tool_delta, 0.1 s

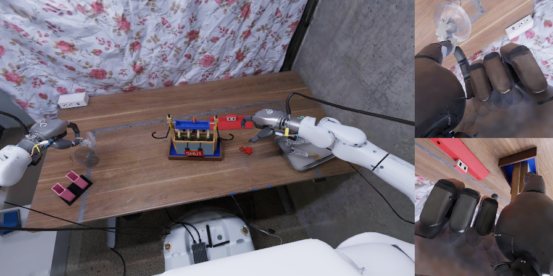R 171 690 497, -35 93 7, 33 19 -93, 56, tips -51 -123 239, -52 -190 244, -20 -140 138, -1 -142 133, 16 -150 128. L -503 669 456, 1 98 21, -38 -19 90, 1, tips -77 155 208, -77 169 213, -43 153 124, -25 150 119, -9 162 112. Camera 878, 0 83 57, 100 0 0

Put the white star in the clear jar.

R513503510503495512502t500500500i500500500m500500500r500500500 L525512514507501498499t500500500
